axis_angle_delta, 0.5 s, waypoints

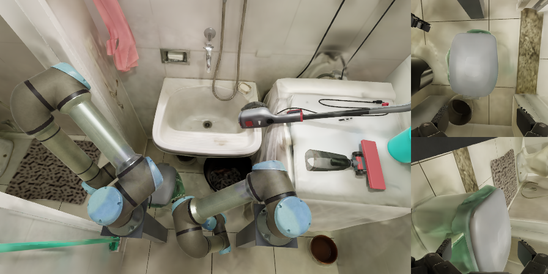R 161 169 383, 41 73 -55, 26 48 84, 87. L 319 393 674, 11 -11 -99, 2 99 -11, 88. Camera -136 -25 1857, 48 2 -88, 6 -100 1

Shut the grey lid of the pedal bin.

done
